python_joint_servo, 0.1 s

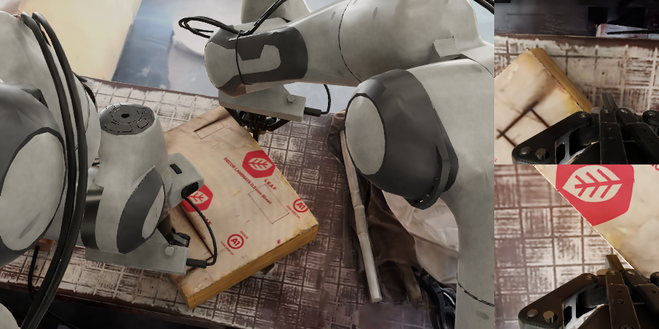R joints 16 42 14 -95 -6 129 32, 566 86 38, -15 4 -99, 5 100 3, 0. L joints -10 -4 3 -171 -3 162 -6, 282 209 41, -10 0 -99, -1 100 1, 0. Camera -107 -12 965, 55 9 -83, 17 -99 0
right.servo_j([0.274, 0.736, 0.248, -1.660, -0.100, 2.259, 0.567])
right.gripper.move(0.000)
left.servo_j([-0.167, -0.072, 0.053, -2.992, -0.058, 2.820, -0.099])
left.gripper.move(0.000)

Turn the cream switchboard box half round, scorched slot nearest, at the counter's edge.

right.servo_j([0.350, 0.841, 0.244, -1.474, -0.114, 2.121, 0.614])
left.servo_j([-0.222, -0.132, -0.015, -3.030, -0.056, 2.805, -0.234])
